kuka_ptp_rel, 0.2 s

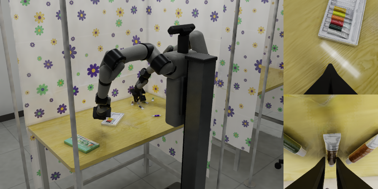R joints -63 9 -93 -39 -49 -21 -31, 561 -124 17, 35 -8 -93, 23 97 0, 16. L joints -34 97 -75 -115 48 -6 -13, 306 319 84, 50 -40 -77, -63 -78 0, 0. Camera -1088 1146 823, 73 -59 -34, -63 -78 0

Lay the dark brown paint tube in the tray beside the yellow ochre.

R: PTP_REL {A1 0.16, A2 -0.09, A3 -0.04, A4 0.02, A5 -0.04, A6 0.28, A7 -0.07}
R: GRIP(5.0)
